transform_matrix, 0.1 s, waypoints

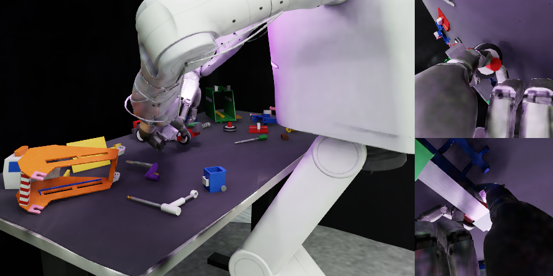R 472 8 68, 12 -1 -99, 0 -100 1, 24, tips -38 -79 198, -36 -110 197, -18 -75 99, 1 -78 91, 19 -87 80. L 444 68 46, -26 -72 -65, 91 4 -40, 14, tips -40 85 193, -39 106 194, -17 75 101, 3 76 93, 21 82 84. Camera -227 922 338, 54 -80 -26, -83 -56 0
right matrix: 0.993 -0.003 0.120 0.472 -0.002 -1.000 -0.009 0.008 0.120 0.009 -0.993 0.068; gripper: 0.024; thumb: -0.038 -0.079 0.198; index: -0.036 -0.110 0.197; middle: -0.018 -0.075 0.099; ring: 0.001 -0.078 0.091; little: 0.019 -0.087 0.080
left matrix: -0.312 0.915 -0.257 0.444 0.697 0.036 -0.717 0.068 -0.646 -0.402 -0.648 0.046; gripper: 0.014; thumb: -0.040 0.085 0.193; index: -0.039 0.106 0.194; middle: -0.017 0.075 0.101; ring: 0.003 0.076 0.093; little: 0.021 0.082 0.084

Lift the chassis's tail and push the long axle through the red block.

right matrix: 0.992 -0.004 0.122 0.472 -0.004 -1.000 0.001 0.010 0.122 -0.002 -0.993 0.070; gripper: 0.040; thumb: -0.041 -0.073 0.200; index: -0.037 -0.115 0.199
left matrix: -0.309 0.916 -0.258 0.443 0.694 0.032 -0.719 0.066 -0.650 -0.401 -0.645 0.047; gripper: 0.000; thumb: -0.040 0.084 0.194
